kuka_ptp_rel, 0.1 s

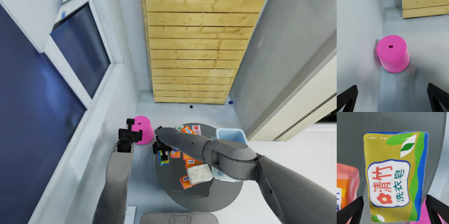R joints -49 -1 93 42 52 45 52, 519 107 36, -13 -2 -99, -17 98 0, 80. L joints -6 8 1 -97 -1 39 1, 590 297 202, 78 9 -62, -1 -99 -15, 89. Torso joints -429. Base. Camera 157 60 943, 62 1 -78, 1 -100 -1

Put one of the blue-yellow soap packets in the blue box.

R: PTP_REL {A1 0.17, A2 0.26, A3 0.17, A4 -0.55, A5 0.35, A6 0.34, A7 -0.81}
R: GRIP(43.5)
